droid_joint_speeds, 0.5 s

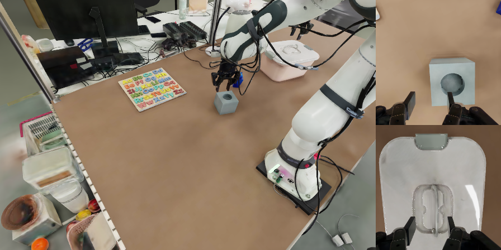R joints 22 10 22 -109 -5 120 -28, 441 -113 243, 0 0 -100, 97 -25 0, 51. L joints -1 -6 -4 -150 1 143 19, 425 485 137, 0 0 -100, -42 -91 0, 52. Camera -56 1134 766, 48 -44 -76, -62 -78 6

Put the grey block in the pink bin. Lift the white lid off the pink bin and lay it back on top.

[0.00, 0.00, 0.00, 0.00, 0.00, 0.00, 0.00, 0.43, 0.00, 0.00, 0.00, 0.00, 0.00, 0.00, 0.00, 0.41]
